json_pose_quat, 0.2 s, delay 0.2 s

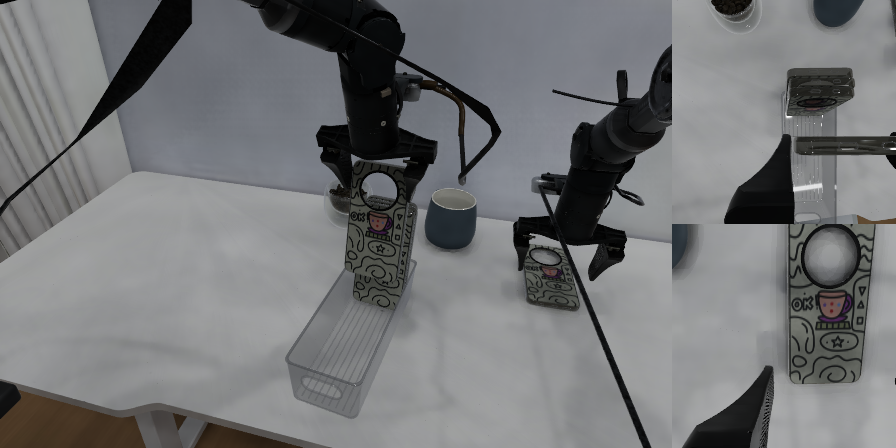R 503 -275 62, 16 1 -99, 0 -100 -1, 98. L 393 -7 226, 34 -6 -94, -14 -99 1, 80. Camera -158 -91 516, 82 21 -54, 25 -97 0
{"right": {"position": [0.503, -0.275, 0.062], "rotation": [0.004, -0.997, 0.001, -0.078], "gripper": 0.098}, "left": {"position": [0.393, -0.007, 0.226], "rotation": [0.018, 0.982, -0.069, 0.177], "gripper": 0.080}}

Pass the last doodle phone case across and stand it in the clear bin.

{"right": {"position": [0.508, -0.277, 0.064], "rotation": [0.003, -0.996, 0.008, -0.087]}, "left": {"rotation": [0.017, 0.982, -0.069, 0.177], "gripper": 0.069}}
